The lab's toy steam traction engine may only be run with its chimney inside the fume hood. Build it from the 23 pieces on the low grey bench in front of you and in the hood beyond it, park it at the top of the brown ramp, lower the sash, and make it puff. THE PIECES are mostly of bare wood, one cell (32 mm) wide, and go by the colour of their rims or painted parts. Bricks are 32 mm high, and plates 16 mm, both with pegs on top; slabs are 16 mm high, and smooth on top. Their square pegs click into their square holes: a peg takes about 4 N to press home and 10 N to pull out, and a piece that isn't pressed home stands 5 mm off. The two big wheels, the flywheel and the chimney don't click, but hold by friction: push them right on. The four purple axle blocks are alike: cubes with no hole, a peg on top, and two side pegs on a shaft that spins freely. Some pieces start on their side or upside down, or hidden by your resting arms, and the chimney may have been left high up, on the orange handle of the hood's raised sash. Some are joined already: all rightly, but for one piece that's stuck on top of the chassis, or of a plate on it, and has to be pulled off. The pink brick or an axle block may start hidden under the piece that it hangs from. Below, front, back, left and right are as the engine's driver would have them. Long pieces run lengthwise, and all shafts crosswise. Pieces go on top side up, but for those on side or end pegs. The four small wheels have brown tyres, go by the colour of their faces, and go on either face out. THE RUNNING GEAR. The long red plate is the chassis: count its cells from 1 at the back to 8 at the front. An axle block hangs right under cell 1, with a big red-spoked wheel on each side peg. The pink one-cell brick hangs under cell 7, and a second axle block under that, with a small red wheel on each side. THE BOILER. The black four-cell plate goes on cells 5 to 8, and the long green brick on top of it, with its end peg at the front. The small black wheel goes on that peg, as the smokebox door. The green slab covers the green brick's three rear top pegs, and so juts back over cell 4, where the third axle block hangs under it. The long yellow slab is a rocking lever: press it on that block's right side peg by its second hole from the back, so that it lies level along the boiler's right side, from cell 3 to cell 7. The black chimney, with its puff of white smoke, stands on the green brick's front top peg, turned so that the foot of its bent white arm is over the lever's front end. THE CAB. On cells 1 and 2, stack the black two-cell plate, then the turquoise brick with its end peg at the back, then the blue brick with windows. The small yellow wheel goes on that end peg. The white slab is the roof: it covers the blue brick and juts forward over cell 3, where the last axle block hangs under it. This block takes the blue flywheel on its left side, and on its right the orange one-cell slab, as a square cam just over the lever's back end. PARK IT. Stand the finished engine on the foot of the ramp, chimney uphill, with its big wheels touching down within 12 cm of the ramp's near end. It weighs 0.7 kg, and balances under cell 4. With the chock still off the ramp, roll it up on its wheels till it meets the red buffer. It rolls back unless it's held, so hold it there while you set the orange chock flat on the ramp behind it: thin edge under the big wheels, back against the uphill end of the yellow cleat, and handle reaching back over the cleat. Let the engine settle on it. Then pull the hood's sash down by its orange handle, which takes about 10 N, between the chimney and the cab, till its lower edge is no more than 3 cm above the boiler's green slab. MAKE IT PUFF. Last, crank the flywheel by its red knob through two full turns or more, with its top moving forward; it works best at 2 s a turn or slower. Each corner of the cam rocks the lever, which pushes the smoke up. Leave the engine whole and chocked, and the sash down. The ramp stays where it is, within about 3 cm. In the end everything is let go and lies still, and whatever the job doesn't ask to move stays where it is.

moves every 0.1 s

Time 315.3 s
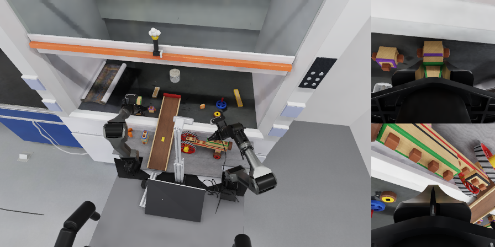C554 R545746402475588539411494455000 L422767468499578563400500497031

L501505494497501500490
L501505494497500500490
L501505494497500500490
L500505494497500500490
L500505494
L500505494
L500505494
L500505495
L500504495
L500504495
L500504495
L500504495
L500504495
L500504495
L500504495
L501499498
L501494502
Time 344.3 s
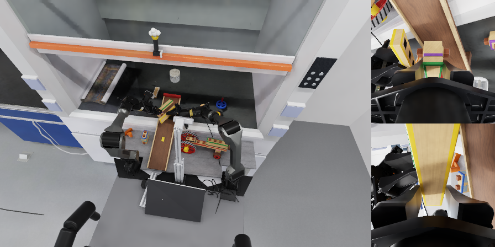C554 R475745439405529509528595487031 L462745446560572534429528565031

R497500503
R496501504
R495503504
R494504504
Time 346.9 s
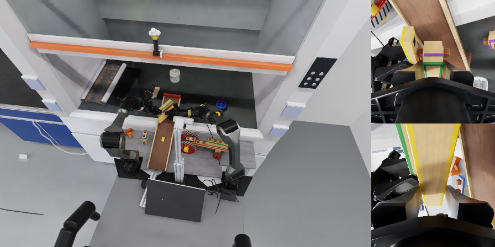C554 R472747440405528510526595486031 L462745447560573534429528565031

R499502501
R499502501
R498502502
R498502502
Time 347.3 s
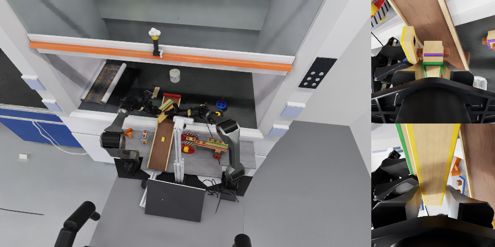C554 R472747441404528510526595486031 L461745447559573535429527564031

R498502502
R498503502 L501500498
R499503502 L501500498
R500503501
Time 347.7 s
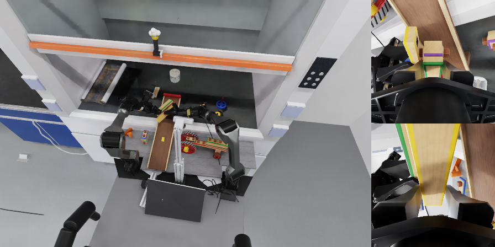C554 R471747441404528510526596487031 L462745447559573535429527565031

R500502501
R501502500
R501502500
R501502500
R501502501
R501502501
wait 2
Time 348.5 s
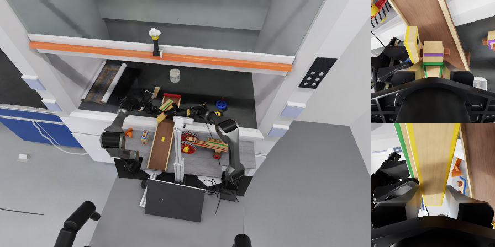C554 R471747441404528510526595486031 L462745447559573535429527565031

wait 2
R500505508500502499490 L507498492497503497490
R498508515499505499490 L514496484495505495490
R500511520499507498490 L521493476493508493490
R502515524499509497490 L527491468491511490490
R502513521499509497490 L525492470491510491490
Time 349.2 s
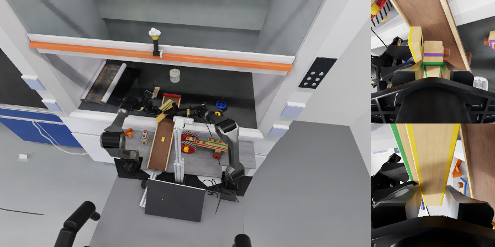C554 R470747442404527510526596486031 L462744447560572534429528565031

R502513520499508497490 L524493470492510492490
R502510514499506498490 L516496479494507495490
R501507509500504498490 L511498486496505497490
R500505506500503499490 L507499491497503498490
R500504504500501499490 L504499494498502499490
R499502501 L501500497499501500490
R499502501500500499490 L499501500500500501490
R499501500 L497501502501499502490
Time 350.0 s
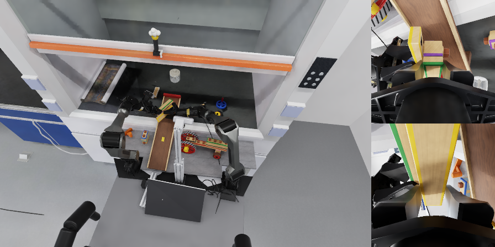C554 R470747442404527510526596485031 L462744447560572534429528565031

R499500498501499500490 L496501504
R499500497 L494501505502498502490
R499499496501498500490 L492502507502498503490
R499498494502497500490 L491502509503497504490
R499498494502497500490 L492502508503497503490
R499498495501497500490 L492502508503498503490
R499498495501497500490 L492502508503498503490
R499498495502497500490 L492502508503497503490
R499498495 L492502508503498503490
R499498495 L492502508503498503490
R499498495 L493502508503498503490
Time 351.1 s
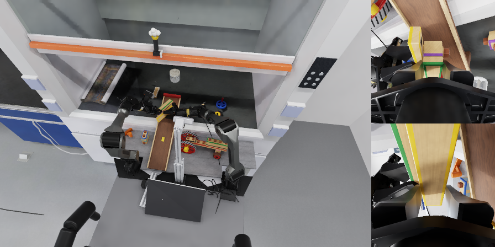C554 R470747442404527509526595485031 L462745447560572534429528565031

R499498495 L493501508503498503490
R499498495 L493501507502498503490
R499498495 L494501507502498502490
R500498496 L495500507502498502490
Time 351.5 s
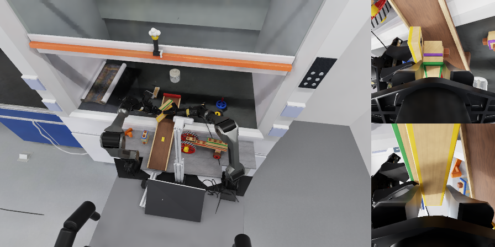C554 R470748442404528509526595486031 L462745446559573534429527565031

R500497496 L494500507502498502490
R500497496 L495500507502498502490
R500497496 L495500507502498502490
R500497496 L495500507502498502490
R500497496 L495500507502497501490
R500497496 L495500507502497501490
R500497496 L495500507502497501490
R500497496 L495500507502497501490
R500498498500500501490 L497499505501498501490
R500499500 L499499503501499500490
L499499502
R501500501499501501490 L501499501500500499490
L502498499
L502498499
L502498500
L502498499
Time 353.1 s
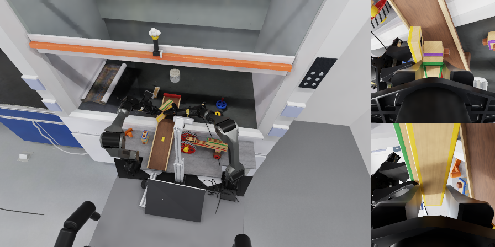C554 R470748442404528509526596487031 L462745446559573534429527565031

L502498499
L502498499
L502499499
L502499499
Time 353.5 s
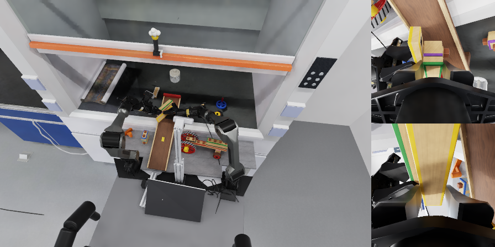C554 R470748442404527509526596486031 L462745447559573534429527565031

L502499499
L502499499
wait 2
R500500501500500499524
R500500501500500499524
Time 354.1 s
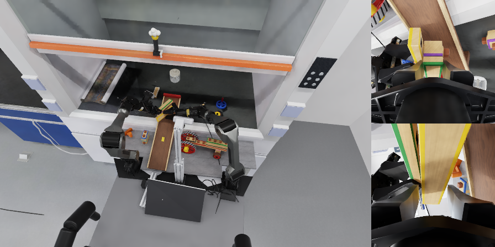C554 R470748442404527509526596486045 L461745448558573536428526564031

R500500501500501499516 L501499498
R500500502 L503500494498502499490
R500500503 L503500494497502499490
R500500503 L503500494498502499490
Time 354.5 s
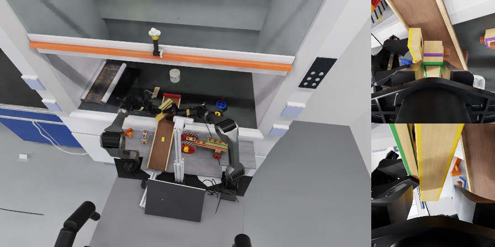C554 R470748442404527509526595486053 L461745448558573536428526564031

R500499503 L503500495
R509497501 L502500497
R519495498501500500500 L501500498
R531493501501501501500
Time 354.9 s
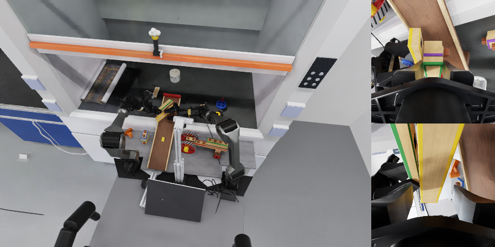C554 R474748442405528511526595485053 L461745447559573535428527564031

R539491504501501501500
R530492503
R529494508501502500500 L504489502503501500490
R530497514500505501500 L507478505506502500490
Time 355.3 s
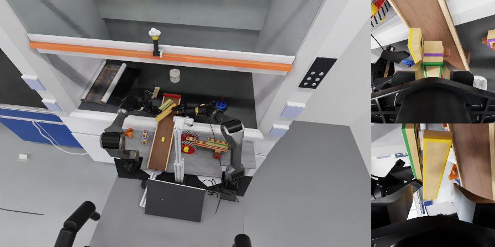C554 R485745446405528514526596485053 L462743447559572536429526565031

R532498519500507501500 L508470507509503499490
R534498521500508501500 L516471497508506500490
R533498521500508501500 L524475487505509501490
R534499521500508501500 L530476480504511501490
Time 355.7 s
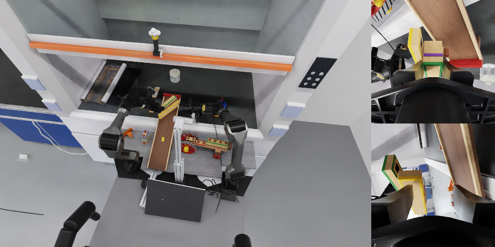C554 R496744454407527524524596482053 L468735445563569536434522572031

R522500513500505501500 L520484487503507501490
R523500513500505501500 L521486485502508500490
R526501515500506500500 L527485479502511500490
R533501519500508500500 L532483475502512500490
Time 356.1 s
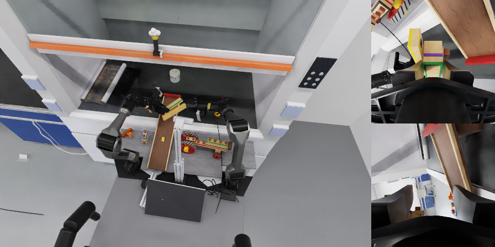C554 R505744459409527532522596481053 L476731438567569528443522579031

R524501513500506501500 L521487485502507500490
R526500513500506501500 L523490489501508499490
R530500514500507501500 L528491489500510498490
R535500517500509501500 L534492488499512497490
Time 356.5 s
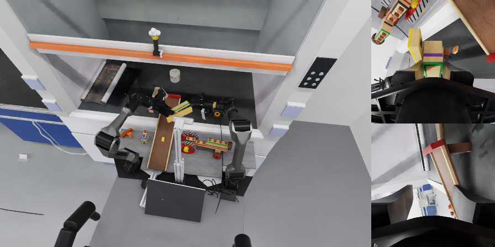C554 R515744465412527540520596479053 L485728432570568520454523586031

R537500516500509501500 L539496489497513497490
R537500515500509501500 L543499489496514496490
R533500513500508501500 L540500491496513496490
R530500510500507501500 L540500489496513495490
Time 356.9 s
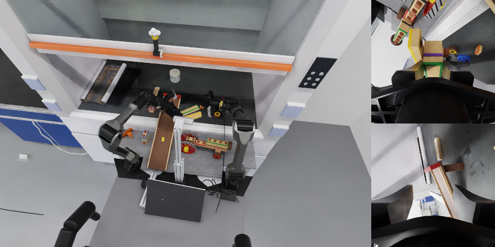C554 R527744470417527549518596477053 L497729427574567504468530590031

R528500509500506501500 L541500486496513495490
R526500508500506501500 L540500485496513495490
R516500504500504501500 L540501483496513495490
R507501502 L540501481496513495490
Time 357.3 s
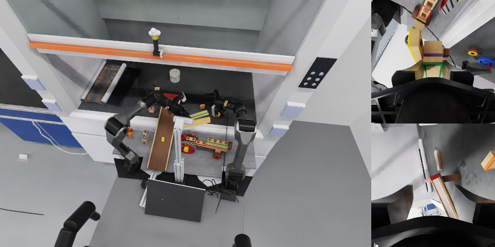C554 R534744472420527554516596476053 L510731422576564489483536592031

L540501478495514494490
L539501475496514495490
L537502473497514495490
L536502470497514495490
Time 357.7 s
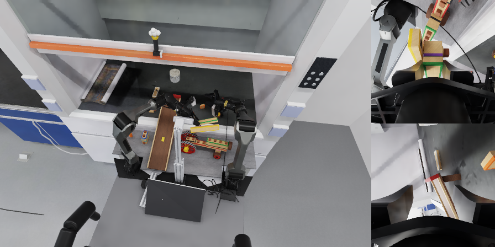C554 R534744472420527554516596476053 L522734415575560473498542591031

L528505470502515498490
L521508470508516501490
L508507478514514504490
L497506487519511506490
